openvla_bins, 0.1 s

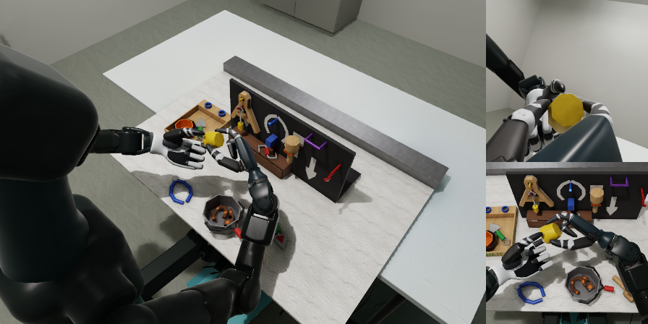R -81 -66 922, -88 -47 1, 45 -84 30, 41, tips -5 62 201, 1 118 198, -12 80 139, -35 88 135, -57 99 133. L -87 -59 935, 78 -26 -57, 63 36 69, 59, tips -18 66 177, -8 176 172, 5 111 123, 28 117 119, 51 127 115. Camera 942, 0 -63 -77

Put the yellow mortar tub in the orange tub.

128 128 128 127 128 127 0 128 128 128 128 128 128 128 128 128 128 128 128 128 128 128 128 128 128 128 129 129 61 129 133 131 128 124 128 128 128 128 128 128 128 128 128 128
